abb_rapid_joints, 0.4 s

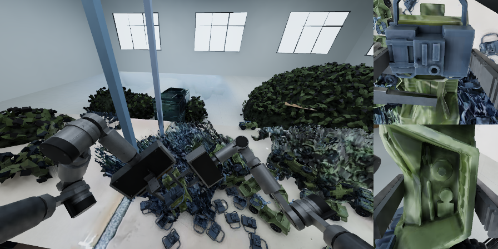R joints 150 -88 -120 -62 91 96 41, 429 33 317, -30 82 -49, -8 -53 -84, 47. L joints -139 -95 141 -126 -60 113 56, 376 44 372, -1 -53 -85, -42 77 -48, 64. Torso joints 644. Base. Camera 137 1 787, 85 -1 -53, 0 -100 1
T_ROB_R: MoveAbsJ [150.4,-87.9,-120.2,-62.0,90.5,95.6,40.7], vmax, fine, tool0;
T_ROB_R: g_MoveTo 46.7;
T_ROB_L: MoveAbsJ [-138.8,-95.4,141.0,-125.9,-59.9,112.6,55.8], vmax, fine, tool0;
T_ROB_L: g_MoveTo 64.0;
Set_torso [643.6];
Set_base [0.0,0.0,0.0];

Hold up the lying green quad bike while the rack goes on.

T_ROB_R: MoveAbsJ [150.6,-88.0,-120.2,-62.0,90.6,95.6,40.8], vmax, fine, tool0;
T_ROB_R: g_MoveTo 1.5;
T_ROB_L: MoveAbsJ [-138.8,-95.4,140.9,-125.8,-60.2,112.6,56.8], vmax, fine, tool0;
T_ROB_L: g_MoveTo 91.7;
